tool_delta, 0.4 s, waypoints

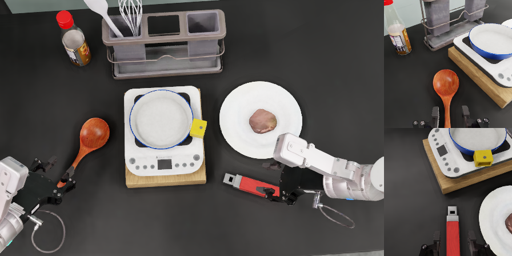R 142 928 233, -67 71 21, 29 0 96, 39. L -250 938 254, 43 47 77, 87 1 -49, 33. Camera 1028, 0 94 34, 100 0 0

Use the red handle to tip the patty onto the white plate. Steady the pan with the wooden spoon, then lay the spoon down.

done
